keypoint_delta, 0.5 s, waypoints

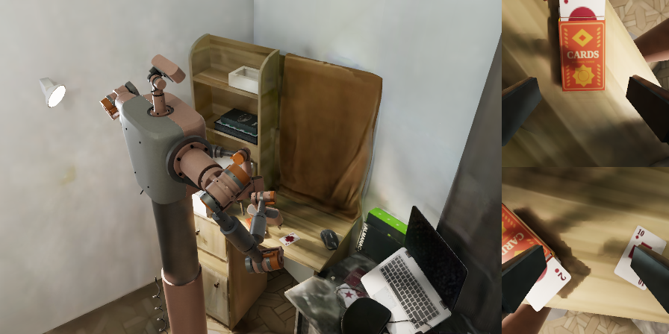R 95 1374 1536, 27 86 43, 91 -8 -41, 78. L 3 1365 1629, 10 96 -25, -93 0 -36, 78. Camera 1438, 0 56 83, 100 0 0

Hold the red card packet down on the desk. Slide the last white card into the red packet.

R521514457594468524529482458 L507521490496499498504499501
